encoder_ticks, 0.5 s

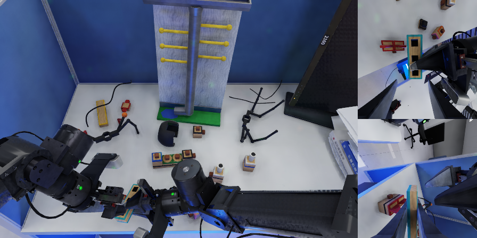R joints 50 98 48 24 -31 -95, 217 109 126, 5 92 -38, 24 36 90, 16. L joints -28 76 66 -67 21 -12, 200 138 162, 0 -44 -90, -30 -86 42, 58. Camera -2 2 703, 65 -3 -76, -3 -100 1
2616,3166,2598,2322,1690,968,16,1725,2909,2795,1280,2282,1913,58

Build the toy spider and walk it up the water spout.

2616,3167,2598,2322,1690,968,0,1696,2918,2752,1348,2274,1878,58
